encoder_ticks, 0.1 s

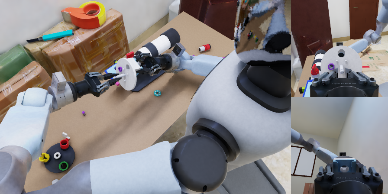R joints -54 63 5 85 55 29 -69, 392 -1 735, 14 85 51, 98 -20 6, 56. L joints 140 34 -82 -90 -75 -27 60, 409 66 717, -17 -94 -31, -98 21 -8, 19. Camera -15 357 1415, 36 -37 -86, -72 -70 0
1432,2763,2100,3017,2677,2377,1267,56,3638,2437,1114,1027,1198,1737,2729,19

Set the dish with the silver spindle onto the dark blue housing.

1432,2763,2100,3017,2677,2377,1267,15,3659,2433,1086,1020,1212,1751,2723,19
